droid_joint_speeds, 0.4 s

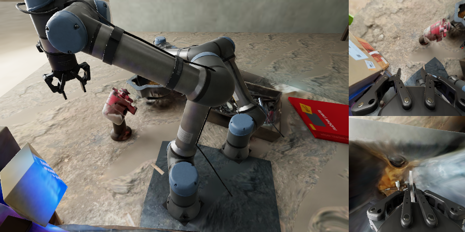R joints -91 -130 -65 -70 88 37, 767 -386 126, 7 -4 -100, -64 -77 -1, 9. L joints -41 -77 -74 -114 82 53, 372 387 514, 16 -4 -99, -10 -99 2, 61. Camera -307 589 892, 55 -56 -62, -72 -69 -1

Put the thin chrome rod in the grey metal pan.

[0.00, -0.01, -0.04, 0.05, -0.01, 0.01, 1.00, 0.00, 0.00, 0.00, 0.00, 0.00, 0.00, 0.30]
